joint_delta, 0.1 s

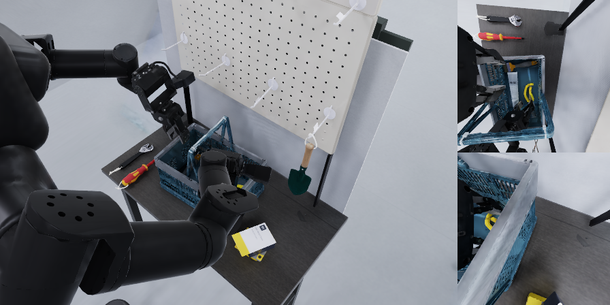R joints -49 -12 84 -57 -154 -26 -46, 535 -45 64, 31 9 -94, -85 -41 -32, 56. L joints -55 39 -69 -81 138 46 60, 475 131 204, 12 -23 -96, 7 -97 24, 49. Camera 3 -508 1013, 49 45 -75, 67 -74 0

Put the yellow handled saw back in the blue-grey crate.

R483451495385506449444501 L500500500500500500500501
